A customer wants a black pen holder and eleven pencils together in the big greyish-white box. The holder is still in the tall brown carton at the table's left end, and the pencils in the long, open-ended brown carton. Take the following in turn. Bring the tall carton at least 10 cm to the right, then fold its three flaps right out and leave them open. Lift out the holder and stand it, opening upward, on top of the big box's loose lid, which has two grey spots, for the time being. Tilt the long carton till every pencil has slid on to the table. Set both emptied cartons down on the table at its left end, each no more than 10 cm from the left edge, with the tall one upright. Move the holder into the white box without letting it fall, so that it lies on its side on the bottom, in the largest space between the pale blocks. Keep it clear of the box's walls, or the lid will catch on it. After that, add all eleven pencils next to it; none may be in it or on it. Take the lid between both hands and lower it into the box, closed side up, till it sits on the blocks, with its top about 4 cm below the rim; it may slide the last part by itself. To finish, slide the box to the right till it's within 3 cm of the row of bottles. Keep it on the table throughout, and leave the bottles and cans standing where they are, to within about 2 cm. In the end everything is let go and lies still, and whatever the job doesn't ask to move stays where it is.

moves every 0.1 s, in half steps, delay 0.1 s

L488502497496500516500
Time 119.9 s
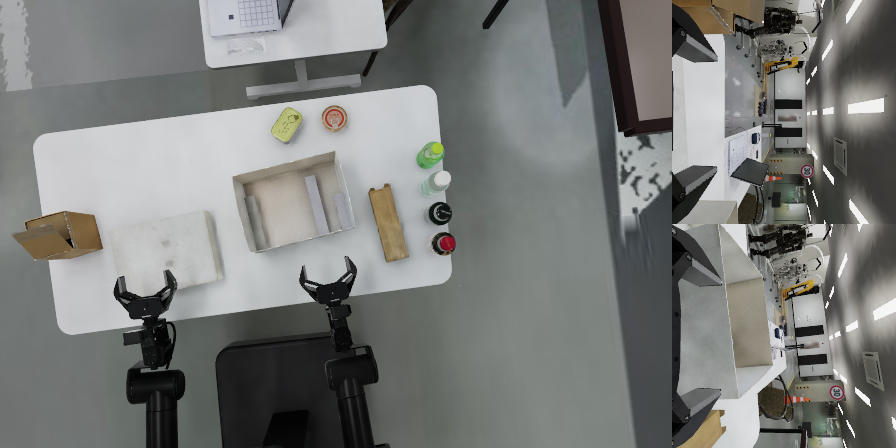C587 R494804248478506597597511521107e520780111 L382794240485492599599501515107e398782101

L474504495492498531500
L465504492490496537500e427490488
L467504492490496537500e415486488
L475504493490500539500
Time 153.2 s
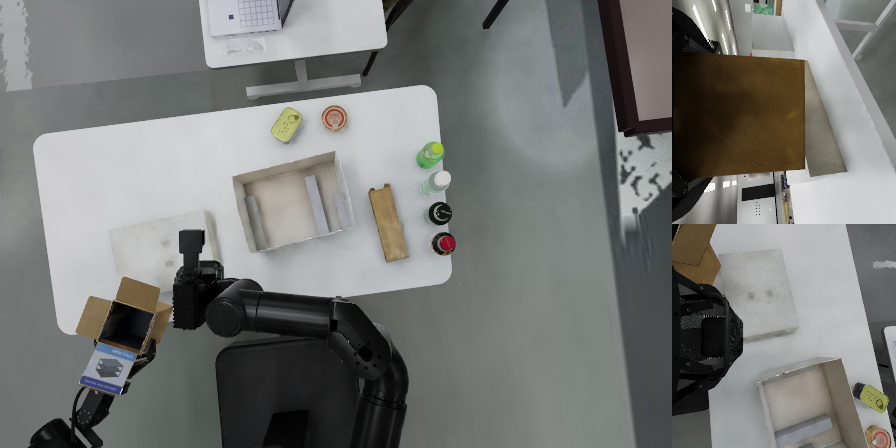C587 R425776238487596525599513501053e516709206 L375799203529528591405496531104e325719113

R478536499498504498509e472538499 L458500501500490498490
R474542495496504500509 L459502507500490498490
R470554503496504500508 L444498516500484496490
R466564498496504500508 L437498519502482498490
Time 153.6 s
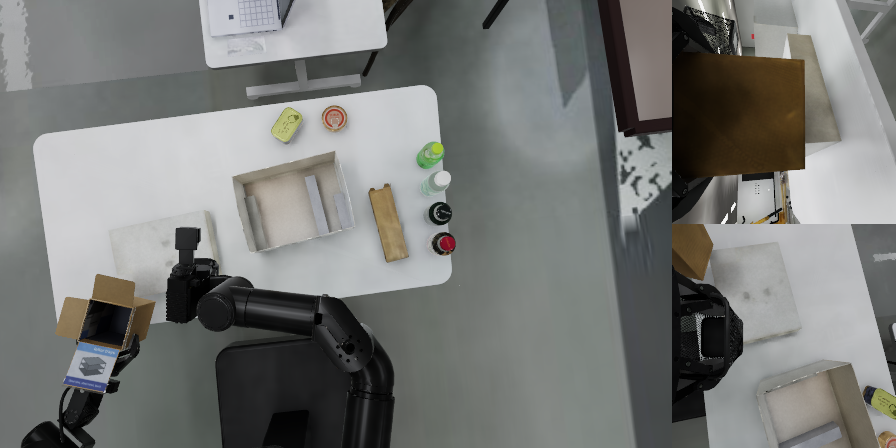C587 R420785239490596524599512496053e509716205 L363799205520527594402498521104e324718113

R468564498496504498509 L441496527502482498490
R470564499498504498509e455548487 L440498535502482498490
R470558499498504500508e459548485 L446496536502484498490
R477556491496502500508 L449498540502484498490
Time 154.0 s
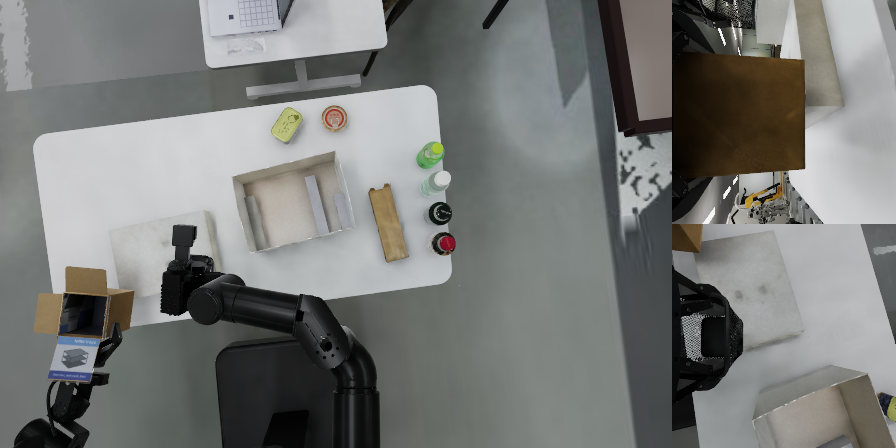C587 R415798240492597523599510493053e500723204 L350799210507527596400499508104e325719113

R483550494498500500509 L450500549502484498490
R487546494498500500509 L452498551502484498490
R491544495498500500508 L456498553502484500490
R491542495500500500508 L459498560502486500490
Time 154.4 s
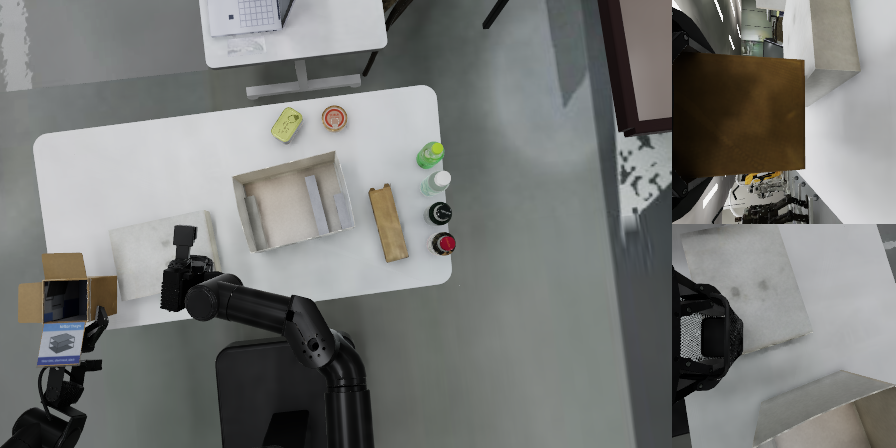C587 R412807240492597522599510492053e495729201 L340800219495526596400499495104e325723114

R493542495500500500509e493560477 L459498562502484498490
R493528491498500500509 L473494541502490498490
R496518485494502501508 L475496539502492500490
R495504493498500502508 L464502550502488500490
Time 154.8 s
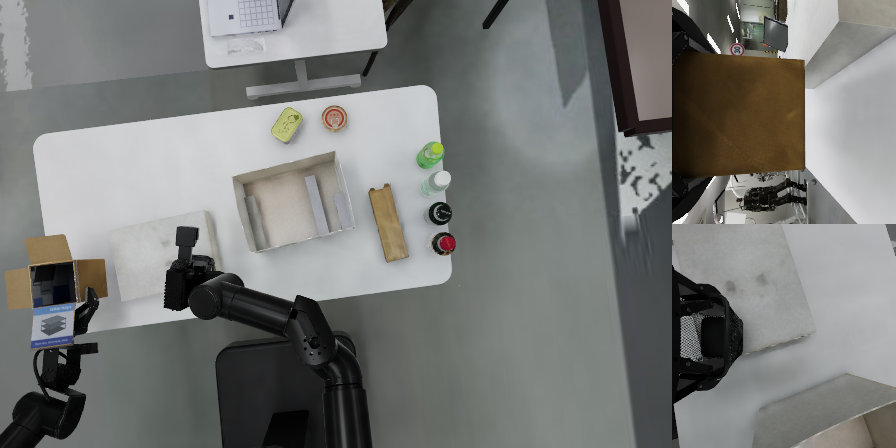C587 R411813240492597523599510492053e494737198 L332800229487526596401500486104e326728116

R496500498500500500509 L459498562502484500490
R496500498500500500508 L473496541502490500490
R496500498500500500508 L473494543504490498490e513534510
R496500500500500500508 L464502552502486498490e518544516
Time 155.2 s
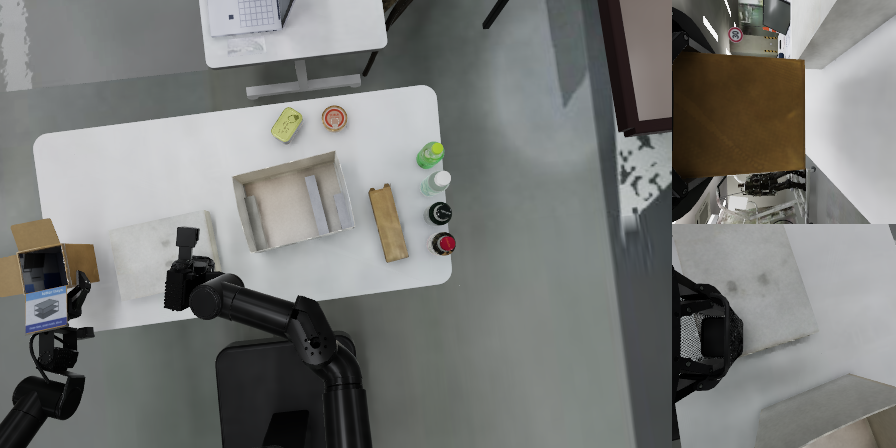C587 R411814239492597522599510492053e494738197 L325801238478526594403499478104e328734120

R498500500500500500508 L461500556502486498490
R498500500500500500509 L473496539502490500490
R500500500500500500509 L478494536502492500490
R500500500498500500508 L480500532500492500490
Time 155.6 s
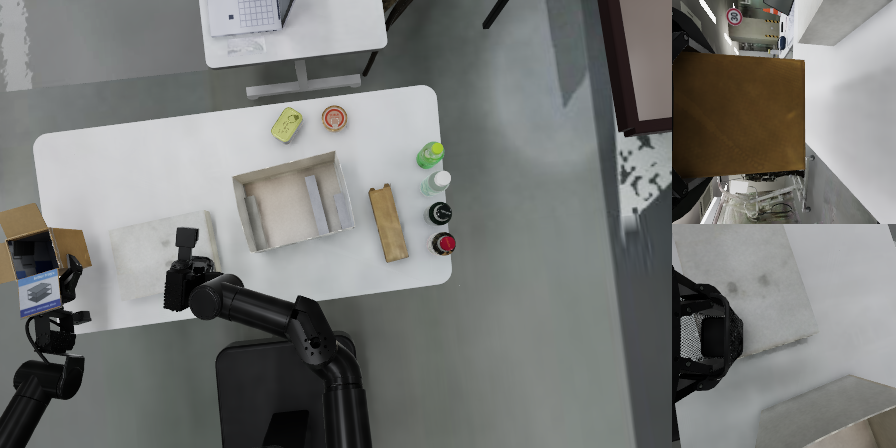C587 R411814239491597522599511492053e494738197 L318802247470526592405500469104e331741123

R500500500500500500508 L480496532502492500490
R500500500500500498509 L485496526
R500500500500500498509 L488498521500496500490
R500502500498500498508 L490498517
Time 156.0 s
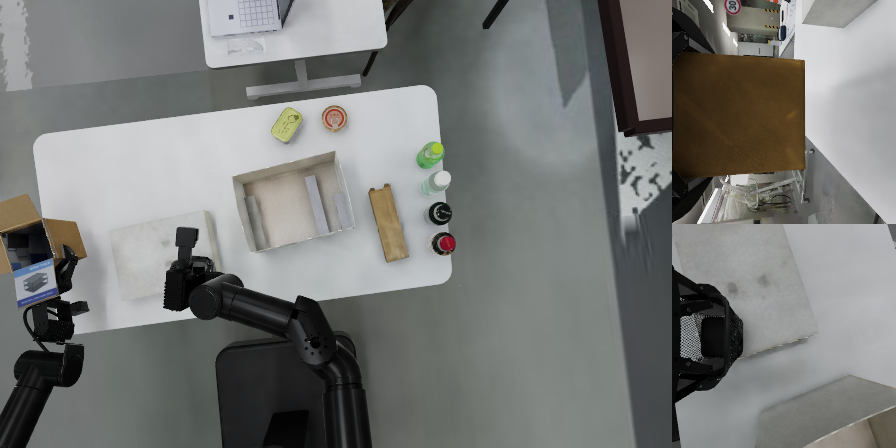C587 R411814239492597522599511492053e494738197 L315802252466526590406499465104e333744127

R500500500500500500508 L492496517502496498490
R498500500500500500509 L492498515
R498500500500500500509 L494498513500496500490
R500500500500500500508 L492498513
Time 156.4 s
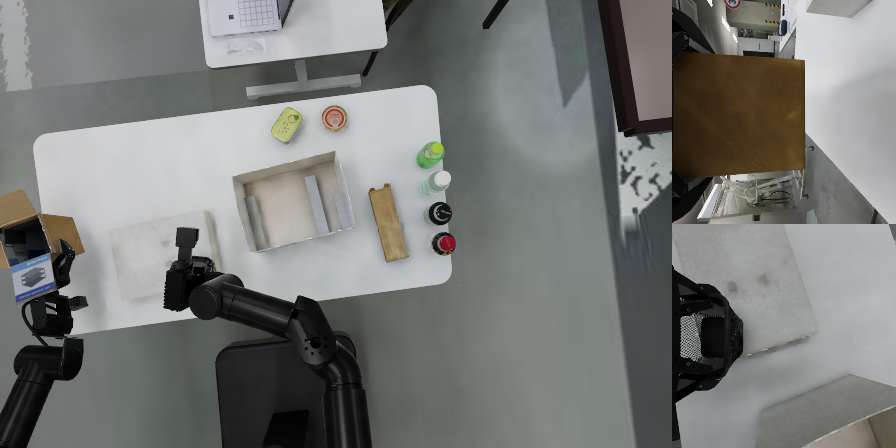C587 R411814239492597522599510492053e494738197 L312802254464526589407500462104e335746129

R500500500500500500508 L499496512
R498500500500500500509 L499498506
R500500500500500500509 L502498502
R500500500500500500508
